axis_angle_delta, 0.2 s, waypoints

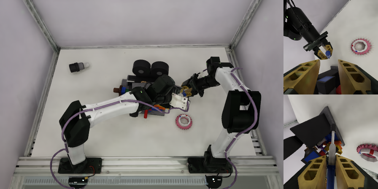R 334 -195 136, 5 74 -67, -56 -53 -63, 16. L 267 -159 203, 38 -70 -60, -69 22 -69, 41. Camera -159 -4 966, 49 2 -87, 0 -100 -2

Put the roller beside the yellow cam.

right gripper: 0.0
left position: 0.1 -0.2 0.2; rotation: -0.67 -0.74 0.07 0.7; gripper: 4.1
